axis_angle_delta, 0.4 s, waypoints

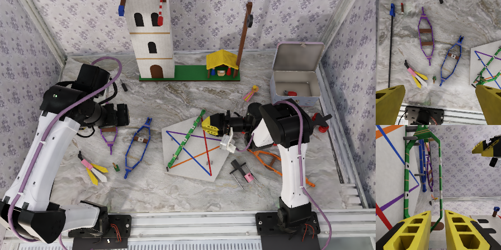R 333 -51 76, 0 100 -1, 3 1 100, 16. L 256 252 260, 37 4 -93, 11 -99 0, 93. Camera -152 2 953, 49 1 -87, -1 -100 -2

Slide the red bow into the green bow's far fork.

right position: 0.0 0.0 0.4; rotation: 0.24 -0.97 0.00 1.1; gripper: 1.6
left position: 0.0 0.0 0.0; rotation: 0.80 0.41 0.43 0.1
